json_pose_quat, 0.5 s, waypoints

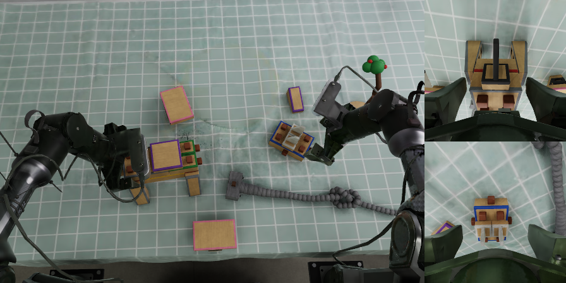R 312 -265 100, 16 32 -93, -85 53 4, 90. L 255 159 112, 3 -32 -95, 99 14 -2, 87. Camera 3 -12 856, 38 -1 -93, -3 -100 0
{"right": {"position": [0.312, -0.265, 0.100], "rotation": [0.148, -0.474, 0.862, 0.104], "gripper": 0.090}, "left": {"position": [0.255, 0.159, 0.112], "rotation": [0.116, 0.646, 0.746, -0.111], "gripper": 0.087}}

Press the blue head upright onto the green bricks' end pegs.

{"right": {"position": [0.314, -0.265, 0.106], "rotation": [0.220, -0.464, 0.848, 0.131], "gripper": 0.089}, "left": {"position": [0.255, 0.154, 0.132], "rotation": [0.141, 0.641, 0.742, -0.137], "gripper": 0.088}}
